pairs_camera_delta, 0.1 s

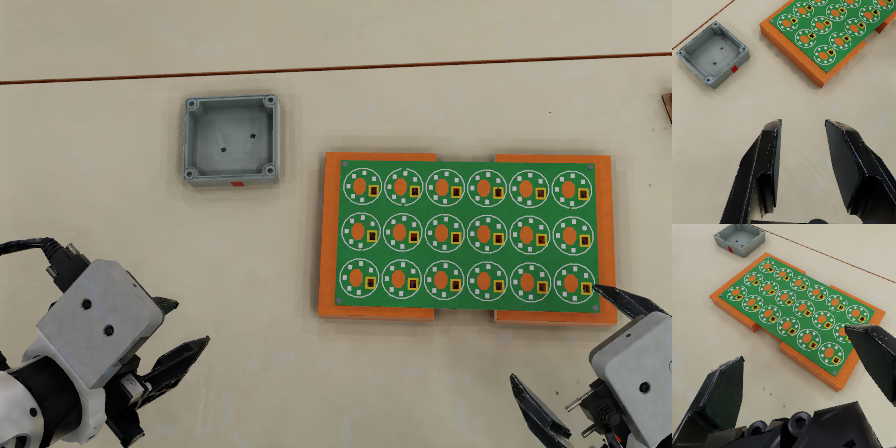R 151 78 574, -45 -49 74, 65 -75 -10, 78. L -105 70 585, 57 -28 77, 68 68 -26, 30. Camera 690, -8 -26 -96

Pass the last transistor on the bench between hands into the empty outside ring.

done
